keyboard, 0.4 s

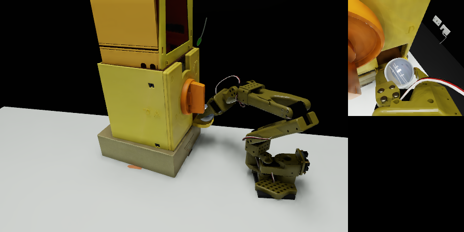R 82 340 612, -36 67 65, 76 -20 62, 48. Camera 446, -3 50 86, 100 5 0

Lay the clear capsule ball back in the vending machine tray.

> x15
